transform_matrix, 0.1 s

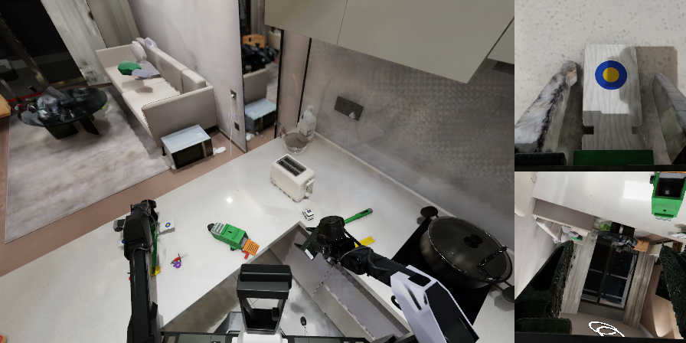R 328 -141 246, 59 45 -67, -73 65 -21, 65. L 398 638 21, -27 74 -62, 94 34 0, 65. Camera -50 2 966, 70 3 -72, 4 -100 0
right matrix: -0.341 -0.734 0.587 0.328 -0.614 0.647 0.452 -0.141 -0.711 -0.207 -0.672 0.246; gripper: 0.065
left matrix: -0.211 0.939 -0.272 0.398 0.581 0.344 0.737 0.638 0.786 -0.003 -0.618 0.021; gripper: 0.065

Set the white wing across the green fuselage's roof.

right matrix: -0.342 -0.734 0.587 0.328 -0.614 0.647 0.452 -0.141 -0.711 -0.206 -0.672 0.246
left matrix: -0.209 0.939 -0.274 0.394 0.583 0.345 0.735 0.647 0.785 -0.006 -0.620 0.015; gripper: 0.066
